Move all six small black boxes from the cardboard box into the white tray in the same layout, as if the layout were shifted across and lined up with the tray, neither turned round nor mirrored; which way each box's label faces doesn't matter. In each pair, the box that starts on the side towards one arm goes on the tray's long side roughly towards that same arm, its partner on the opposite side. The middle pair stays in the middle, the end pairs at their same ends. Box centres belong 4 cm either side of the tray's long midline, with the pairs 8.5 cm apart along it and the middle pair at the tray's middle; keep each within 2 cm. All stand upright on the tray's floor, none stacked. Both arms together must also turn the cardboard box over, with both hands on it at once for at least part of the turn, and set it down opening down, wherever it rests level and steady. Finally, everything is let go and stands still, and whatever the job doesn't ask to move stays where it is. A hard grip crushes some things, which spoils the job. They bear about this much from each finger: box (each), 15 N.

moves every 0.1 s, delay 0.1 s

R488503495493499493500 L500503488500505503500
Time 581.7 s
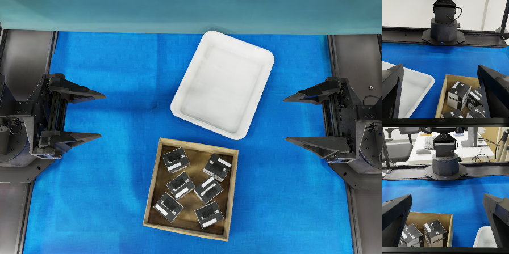C575 R542624286400501503503504600069 L458625288600499500500497400071

R477505490486497486500 L500507476500509506500
R466507484481497479500 L497509458501516510500
R462507481478498476500 L494508446502521512500
R462510478478500475500 L486508437504525514500
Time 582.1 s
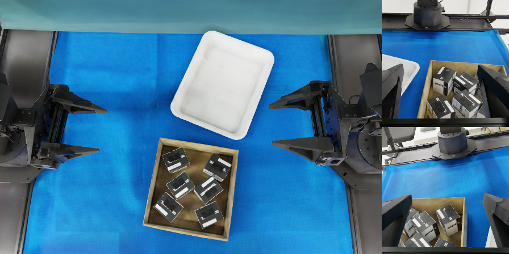C575 R533628283403525499505523597069 L457630277598512485486496401071

R464511475478501474500 L479509432506528515500
R466515474482503474500 L469509433508530515500
R468515473483504473500 L463509436509530514500
R471518472485506473500 L458507445509528513500
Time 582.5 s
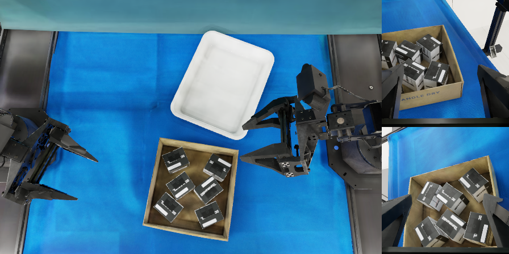C575 R521636275417556493523545587069 L447636255583534456453499412071

R474518471485508473500 L456506452510526512500
R478520469487510473500 L459504463509523509500
R480521468488511473500 L462502470509520507500
R484524468491512473500 L469500479507516505500
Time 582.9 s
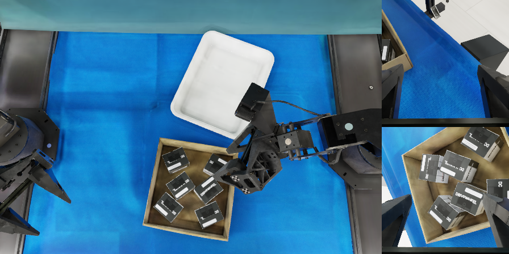C575 R513647266442581491551546572069 L433640241562551440430501428071

R486526468493514473500 L474498483506513504500
R490528467495515473500 L485496490503507502500
R493530467497515473500 L493494494500504500500
R497532469500515475500 L499494496
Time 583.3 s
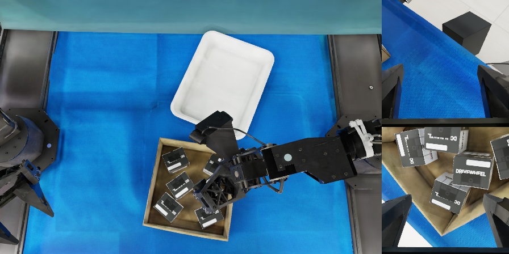C575 R509661256473596493579526555069 L426641238553557437423502436071

R500535471502515476500 L500493497
R501531476503512483500 L501493497
R502526482503508488500 L501493498
R501517488502504494500 L501495498
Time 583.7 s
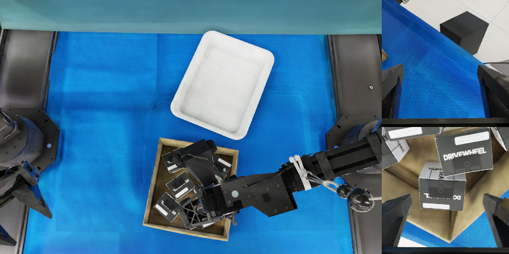C575 R510676248498600499591502541069 L426640237553556436423501437071

R500510492 L501496498
R499499494 L500498499
R498493495
R499491496
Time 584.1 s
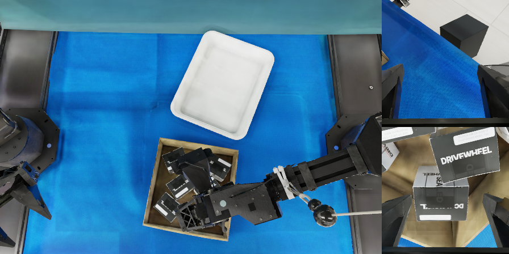C575 R510681247502600500592498539069 L426639237553555436423501437071

R500490496
R500490496
R500490496
R500490497
R499490498
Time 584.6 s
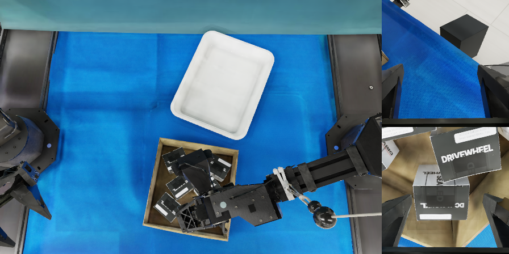C575 R510681247501600500592499540069 L426639237553555436423501437071

R499492499
R499496500
R499497500
hold
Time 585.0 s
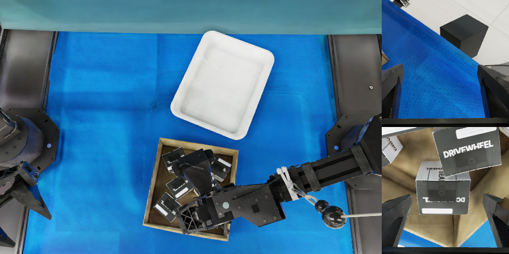C575 R510679246500600499592500540069 L426639237553555436423501437071

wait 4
R498500499500502500500
R496500498
R498507498500502499500
R501517500
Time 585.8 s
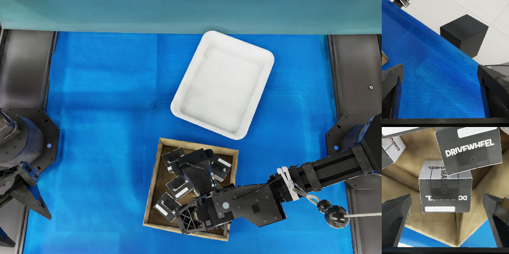C575 R509678246499600499592501538069 L426639237553555436423501437071

R503521500
R504522501501500497500
R505521501501500496500
R505521501501500496500
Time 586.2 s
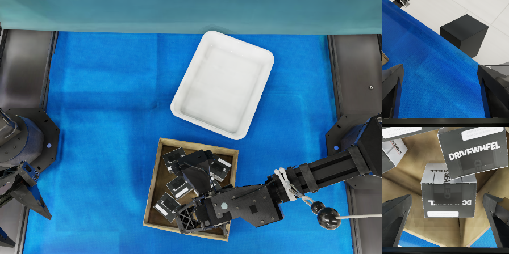C575 R509681246499600499593501538069 L426639237553555436423501437071

R505521501501500497500
R505520501
R505520501
R505521501501500497500
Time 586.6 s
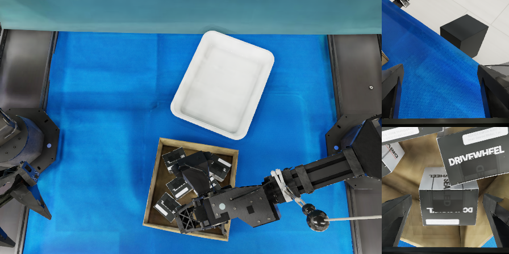C575 R509684246499600499593501538069 L426639237553555436423501437071

R505520501501500497495
R504519500501500497495
R504516500501500497493
R504514501501500497493
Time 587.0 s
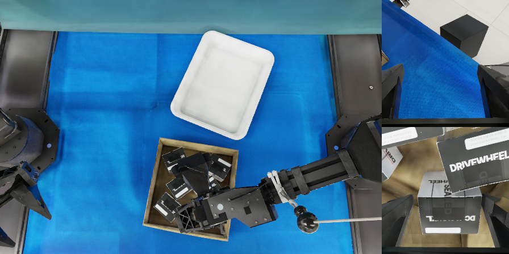C575 R509687246499600499593501538064 L426639237553555436423501437071

R503506501500500499493
R502501500500500499493
R502501500500500499493
R503502500500500499495
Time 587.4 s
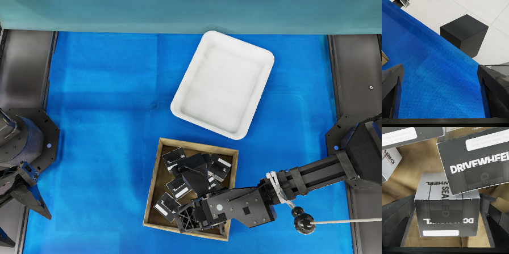C575 R509688246500600499593501538058 L426639237553555436423501437071

R502502500500500499495
R502502500500500499506
R502502500
R502502500
R502502500
R502502500
R502502500
R502502500
R502502501
R502502501
hold
R498487499
R495473498
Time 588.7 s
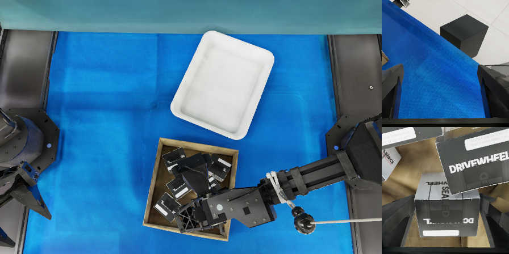C575 R510688246501600500593499538058 L426639237553555436423501437071

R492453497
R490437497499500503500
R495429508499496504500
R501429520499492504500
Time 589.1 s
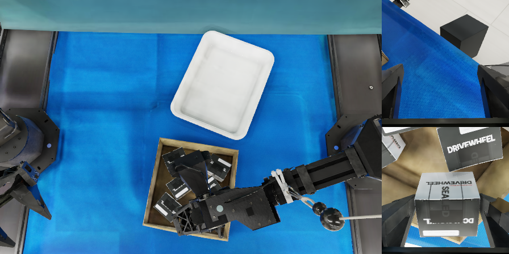C575 R509671245503600500592497540057 L426639237553555436423501437071

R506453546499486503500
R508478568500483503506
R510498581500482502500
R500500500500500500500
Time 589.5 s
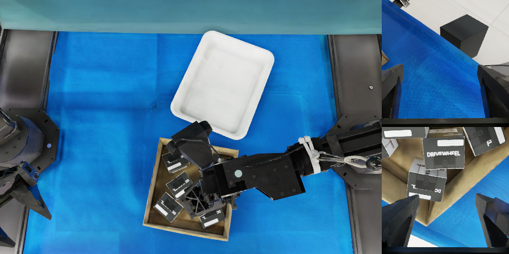C575 R513661264502600499580499560052 L426639237553555436423501437071

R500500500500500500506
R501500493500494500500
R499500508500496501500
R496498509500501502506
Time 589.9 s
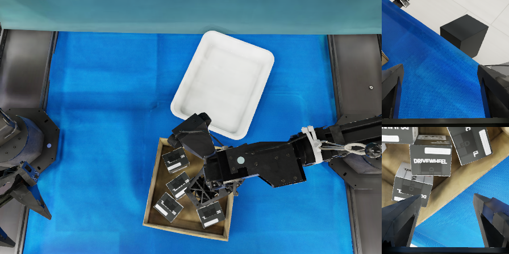C575 R514661263504600499580498560049 L426639237553555436423501437071

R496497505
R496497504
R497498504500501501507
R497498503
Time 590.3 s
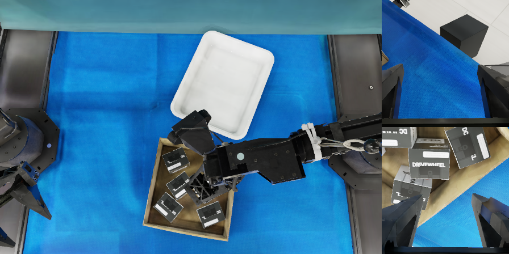C575 R514661263503600499580498560046 L426639237553555436423501437071

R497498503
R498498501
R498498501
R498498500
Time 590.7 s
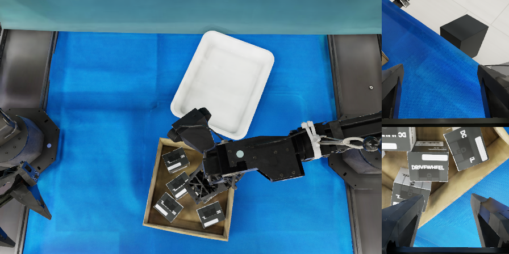C575 R514661264503600499580498560044 L426639237553555436423501437071

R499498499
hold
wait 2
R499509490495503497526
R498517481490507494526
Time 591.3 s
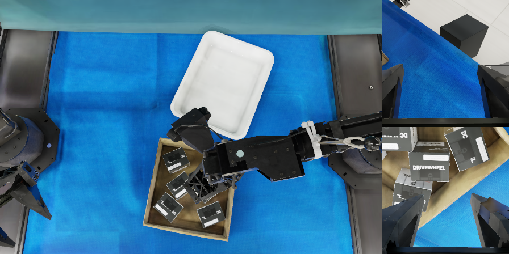C575 R513661263502600498581500559054 L426639237553555436423501437071

R497530471485512490516
R496538464481515488500
R496538464481514489500
R497534467482513490500
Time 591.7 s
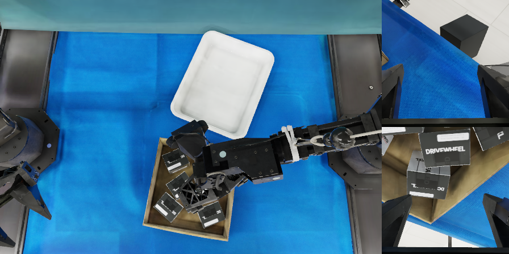C575 R512671252511597477589501546069 L426639237553555436423501437071

R498528474485511492500
R500524480488509493500
R502518489493506495500
R504513495497503496500
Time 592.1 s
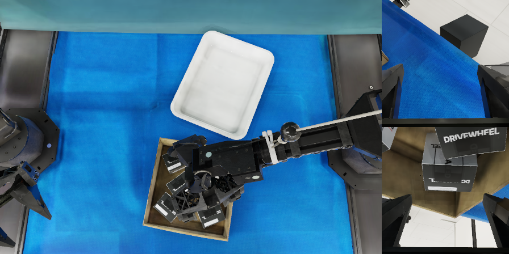C575 R510677245512591461593503537069 L426639237553555436423501437071

R504509498499502497500
R505509499499501496500
R505509500500501497500
R505509500500501497500
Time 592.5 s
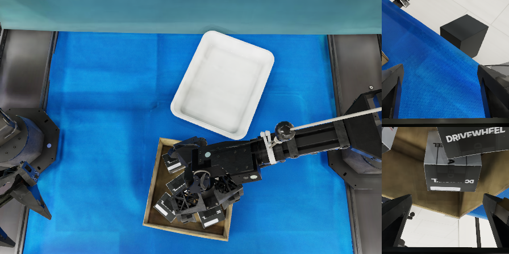C575 R510677244513591460593503536069 L426639237553555436423501437071

R504506500
R503504500
R501502500
hold
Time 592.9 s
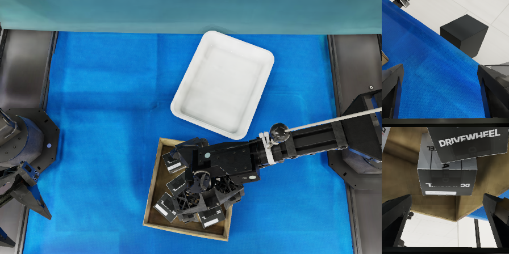C575 R511679244514591460593501536069 L426639237553555436423501437071

hold
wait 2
R501507500500500499500
R501513500500501498500
R501514501
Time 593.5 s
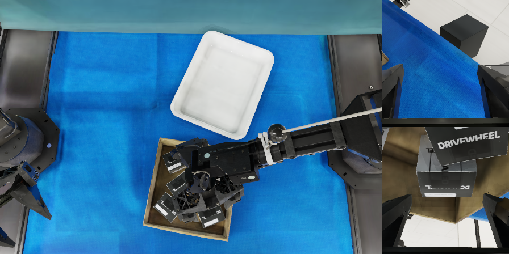C575 R511681244515591460594500535069 L426639237553555436423501437071

R500512501
R500511501
R500511500
R500511500
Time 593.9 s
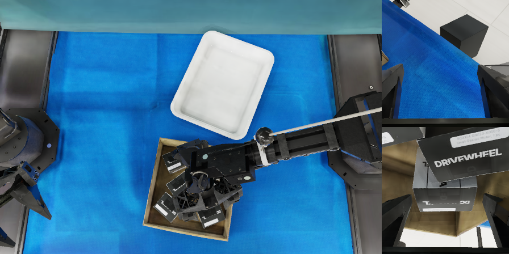C575 R512685245515590460594499534069 L426639237553555436423501437071

R500511500
R501511500
R501511500
R500510499500499500495
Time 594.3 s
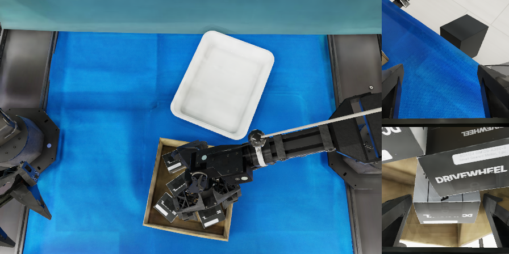C575 R511688245514590460594500533069 L426639237553555436423501437071

R500510498500499500495
R501508498500499500492
R501504498500499500492
R501498498500498501492
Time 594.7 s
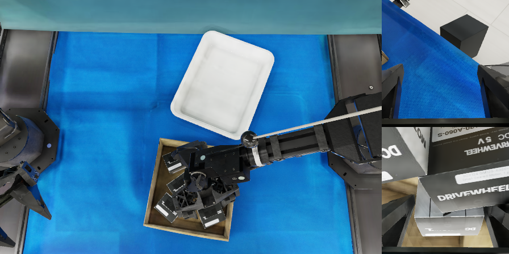C575 R511691245515590460594499533060 L426639237553555436423501437071

R500494497500498502492
R500494497500499502492
R500495497500499501495
R501494497500498501495
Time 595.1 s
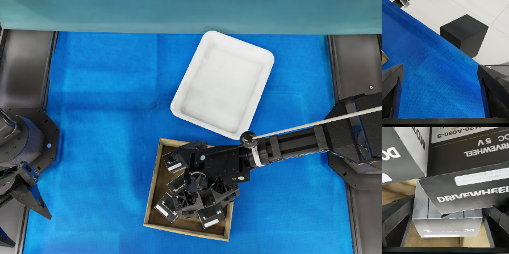C575 R511691245515590460594499533058 L426639237553555436423501437071

R500495497500498502506
R500495497
R500495497
R500494498
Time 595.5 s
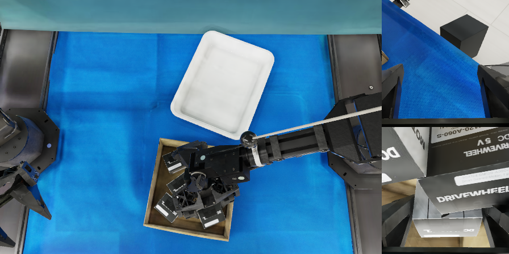C575 R511691245515591460594499533058 L426639237553555436423501437071

R500495497
R500497499
hold
hold
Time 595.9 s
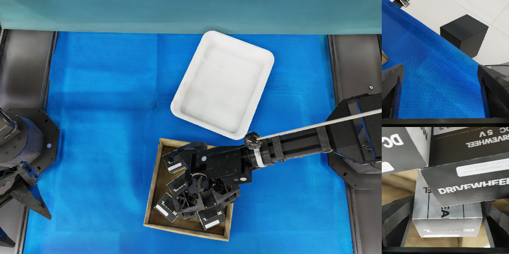C575 R511690245514591460594500534058 L426639237553555436423501437071

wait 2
R496486499
R493472498
R492454497
R493443497
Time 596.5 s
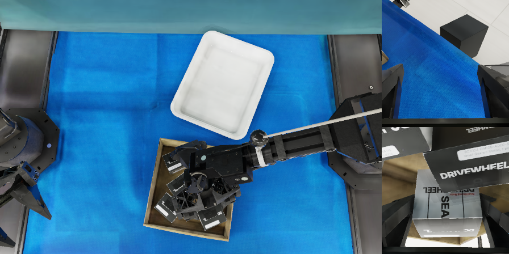C575 R510682244515591460594500534058 L426639237553555436423501437071

R499440510500496501500
R504441523500493501500
R509465548500487500500
R509488569500482500500
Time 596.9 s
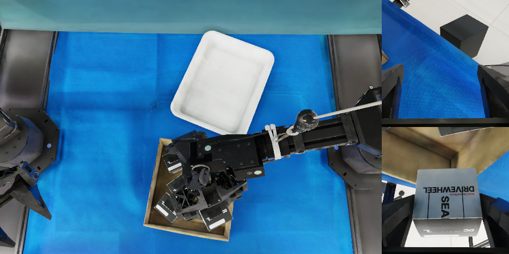C575 R513664250519591462589500545058 L426639237553555436423501437071

R509507579500480499500
R509513579500480499500
R510516575500479498500
R511519575501479497500
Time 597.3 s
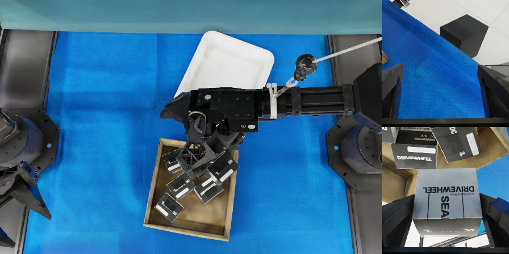C575 R516666277528591469573501568058 L426639237553555436423501437071

R509515575501479498500
R508512574500480498500
R507517566500481498500
R506523558501483498500
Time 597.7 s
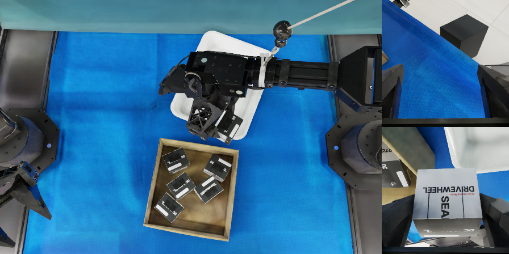C575 R520670302536590478551501586058 L426639237553555436423501437071

R504533538501488499500
R500540521501492499500
R500541509500497499500
R502539504
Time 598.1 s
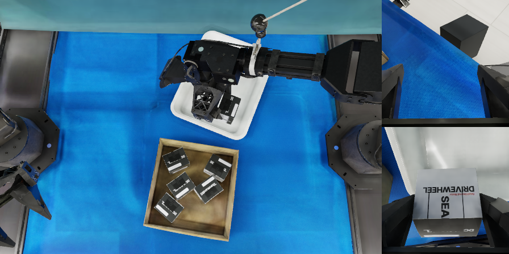C575 R520680311538591483539500592058 L426639237553555436423501437071

R502531502
R503526502
R503519502
R502514502
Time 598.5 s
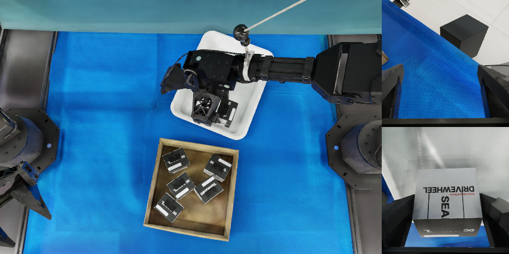C575 R520687311538591483539500592058 L426639237553555436423501437071

R503511501499500498514
R503508502499500498510
R503506502499501498507
R503506502
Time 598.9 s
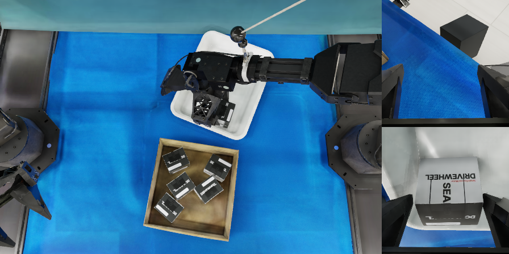C575 R520688311538591483539501592067 L426639237553555436423501437071

R502506502
R502505502
R501503502
hold
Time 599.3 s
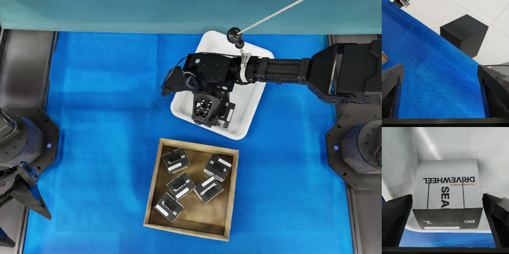C575 R521690311540590483539500592067 L426639237553555436423501437071

hold
hold
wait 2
R496487501
R494474501
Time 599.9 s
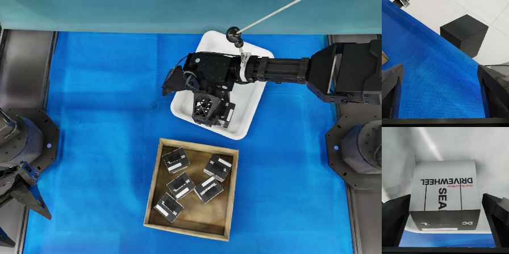C575 R521689311540590482539500592067 L426639237553555436423501437071

R487460495502502503500
R482451488503504506500
R477451475508511515500
R474456464512516523500
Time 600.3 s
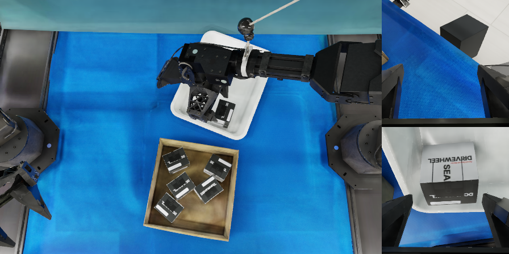C575 R517677310535592483547498588067 L426639237553555436423501437071

R470465457515518526500
R469473456516518525500
R468484455518518523500
R466491456519518522500
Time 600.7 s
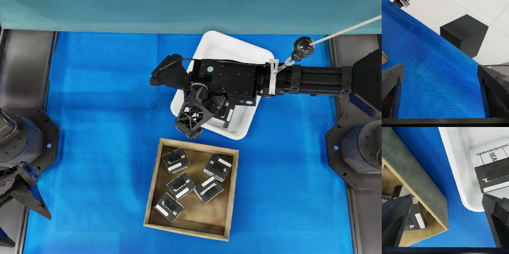C575 R505668296504600499569498572067 L426639237553555436423501437071

R467504458521518521500
R468513461522517520500
R473522467522515516500
R479529474521513512500
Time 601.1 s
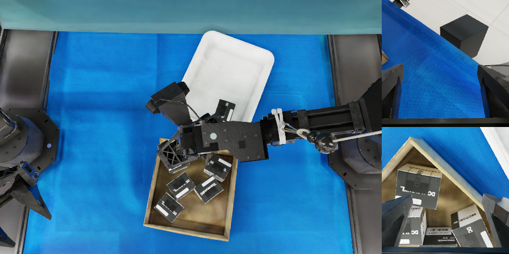C575 R494671282483595526586501552068 L426639237553555436423501437071

R484525482517510509500
R486518487514507507500
R490508493509503504500
R495501497505501502500
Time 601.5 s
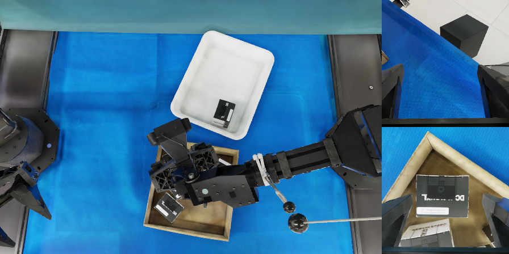C575 R490680277481588543591500541068 L426639237553555436423501437071

R497497499
R498497499
R497497498
R497497498
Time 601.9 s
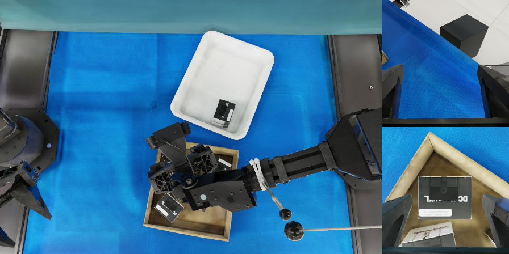C575 R490679278480587545591500541067 L426639237553555436423501437071

R498498497
R499499497
hold
hold
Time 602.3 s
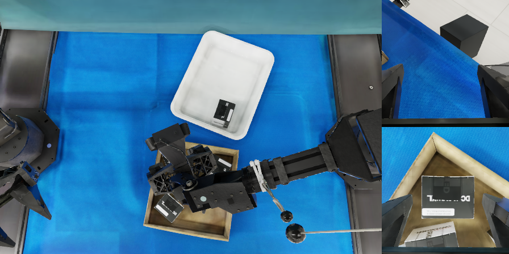C575 R489679277479587545591500541067 L426639237553555436423501437071

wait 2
R501504499
R502508500500502500500
R503511500
R503512501
